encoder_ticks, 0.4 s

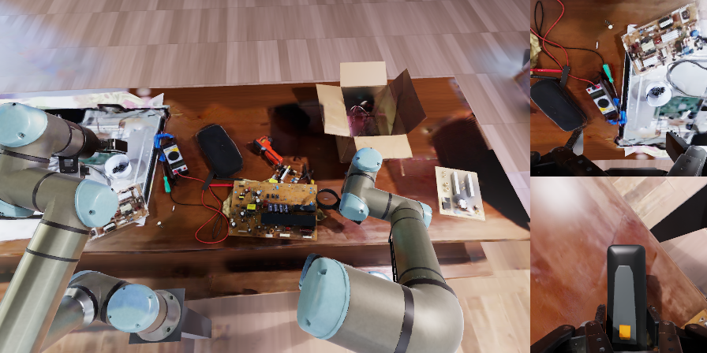R joints 66 -108 143 -125 -91 -72, 315 -330 92, -2 -1 -100, -76 65 1, 45. L joints 72 -126 112 -103 -82 -14, 375 385 423, 46 1 -89, 2 100 2, 88. Camera -117 -25 1084, 50 -2 -86, -5 -100 -1
2803,819,3671,629,1008,1223,45,2863,615,3322,880,1115,1885,88

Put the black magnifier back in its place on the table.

2648,839,3691,579,1017,870,5,2863,615,3322,880,1115,1885,88
